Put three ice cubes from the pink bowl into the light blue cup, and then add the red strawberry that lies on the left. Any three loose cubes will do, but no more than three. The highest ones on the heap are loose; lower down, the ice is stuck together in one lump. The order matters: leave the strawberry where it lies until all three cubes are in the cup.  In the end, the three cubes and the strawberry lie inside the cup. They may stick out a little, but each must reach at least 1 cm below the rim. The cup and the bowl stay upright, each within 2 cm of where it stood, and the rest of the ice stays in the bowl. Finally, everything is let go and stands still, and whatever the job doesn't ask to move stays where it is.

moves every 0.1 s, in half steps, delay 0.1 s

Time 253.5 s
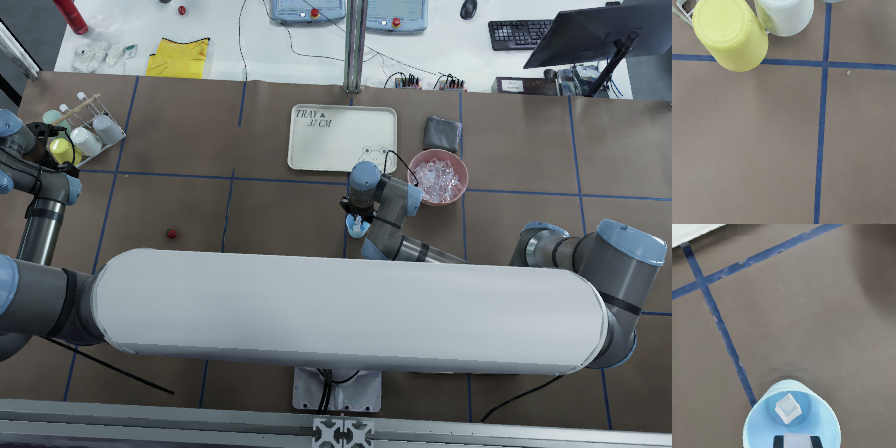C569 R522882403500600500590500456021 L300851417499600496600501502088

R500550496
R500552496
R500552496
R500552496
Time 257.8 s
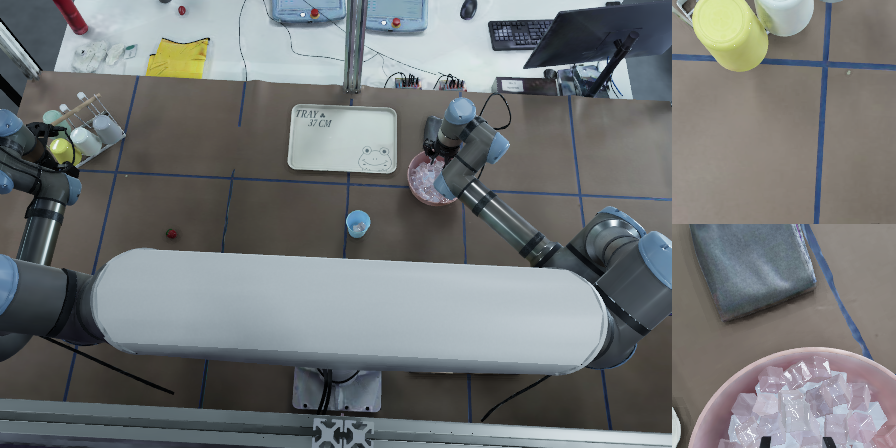C569 R586878450500600500588500452038 L300851417499600496600501502088

R506504500
R504502500
hold
hold
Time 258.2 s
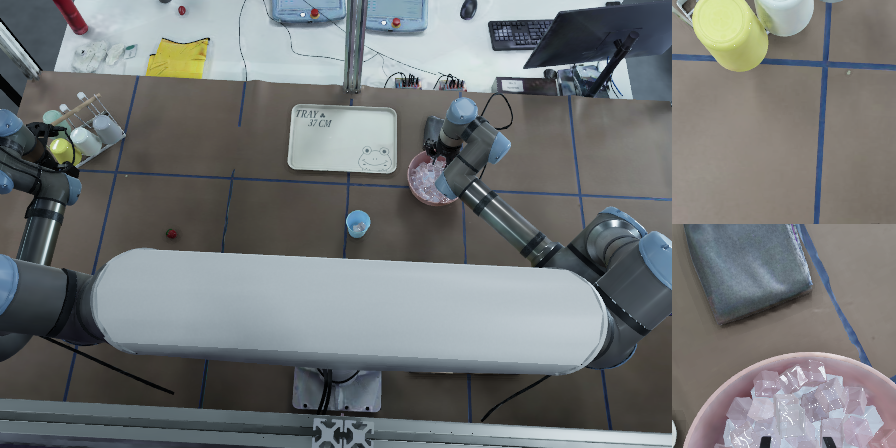C569 R588879451500600500588500452038 L300851417499600496600501502088

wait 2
R498510506
R499520512
R499522514
R499528516
R499534514
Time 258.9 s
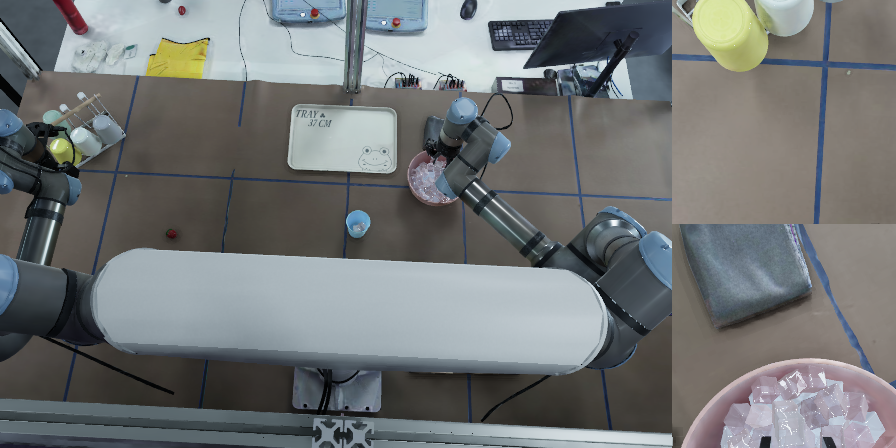C569 R588880452500600500588500452038 L300851417499600496600501502088

R498536510
R496538506
R496532502
R494528500
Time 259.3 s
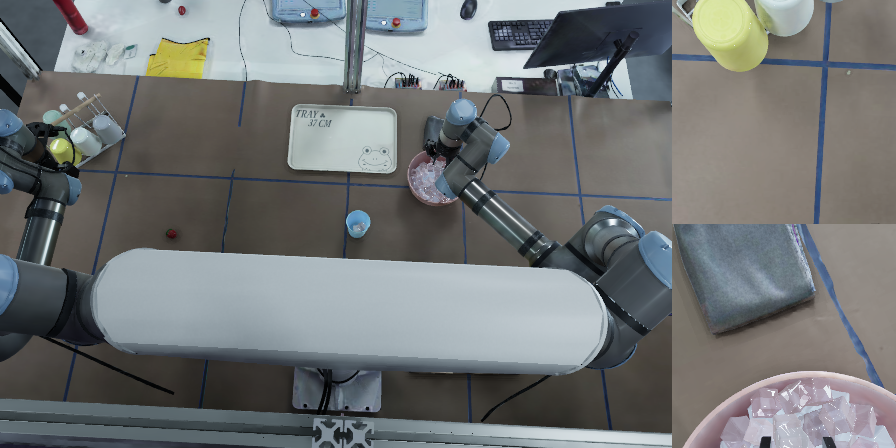C569 R589884453500600500588500452038 L300851417499600496600501502088

R494520500
R494516498
R494508500500500500462
R494504498500500500462
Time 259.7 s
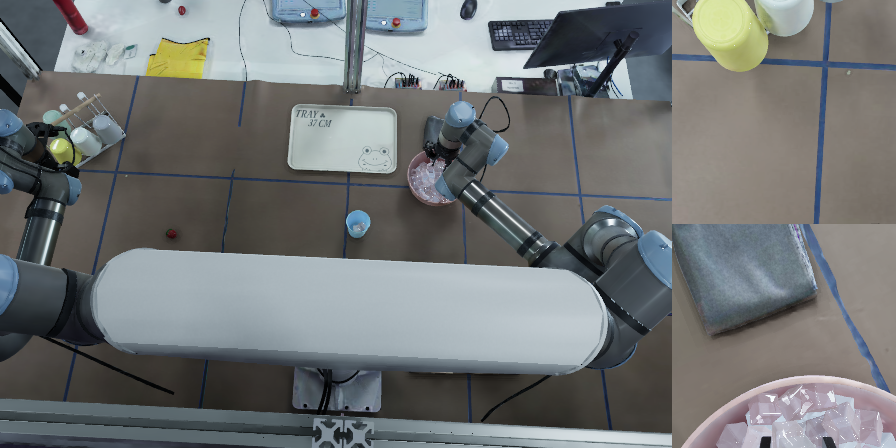C569 R589887453500600500588500452038 L300851417499600496600501502088

R494502498500500500462
R494500498
R496498498500500500475
R496498498500500500477
